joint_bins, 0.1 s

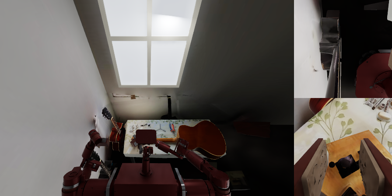R joints 1 107 24 -53 23 45 22, 471 147 74, 46 53 -71, 70 -71 -8, 24. L joints 0 76 -66 -111 -43 139 -45, 343 410 183, 2 0 -100, 0 -100 0, 74. Camera -63 -9 1254, 70 1 -71, 0 -100 0

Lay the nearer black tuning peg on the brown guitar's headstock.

130 126 128 120 128 135 131 137 128 128 128 128 128 128 128 255
